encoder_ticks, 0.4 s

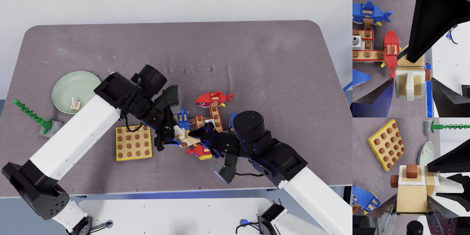R joints 36 61 53 -28 -24 -108, 225 -52 231, 34 77 -54, 22 50 84, 31. L joints -40 100 102 -76 35 39, 226 -5 238, -20 -60 -77, -96 -4 28, 44. Camera 2 5 866, 41 -1 -91, 0 -100 1
2457,2744,2653,1725,1778,819,31,1597,3183,3211,1184,2450,2489,44

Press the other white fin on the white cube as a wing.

2457,2744,2653,1725,1778,819,0,1681,3178,3266,1077,2440,2535,55
